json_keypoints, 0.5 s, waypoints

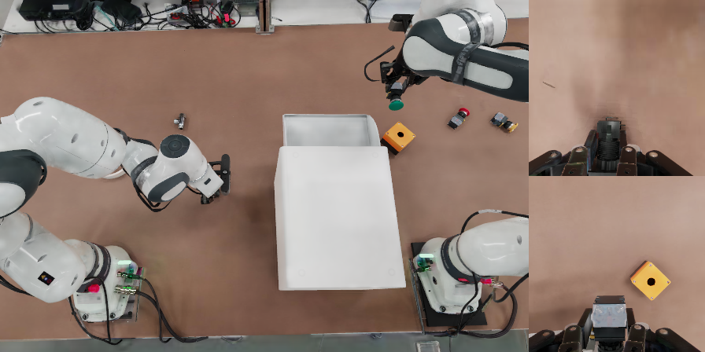R 447 -357 294, 0 -1 -100, -10 -100 1, 36. L 241 202 21, 0 -11 -99, -100 -1 0, 23. Camera -95 12 1038, 36 1 -93, -2 -100 -2
{"right": {"points": [447.1, -356.2, 413.5, 449.7, -329.7, 293.3, 444.4, -385.3, 293.8]}, "left": {"points": [241.9, 215.0, 139.9, 219.8, 201.8, 20.7, 263.2, 202.3, 20.5]}}

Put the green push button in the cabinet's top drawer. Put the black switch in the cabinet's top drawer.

{"right": {"points": [370.1, -249.1, 467.9, 370.1, -239.2, 347.9, 369.9, -259.3, 347.9]}, "left": {"points": [242.0, 215.0, 139.9, 231.6, 202.0, 20.6, 251.6, 202.2, 20.5]}}
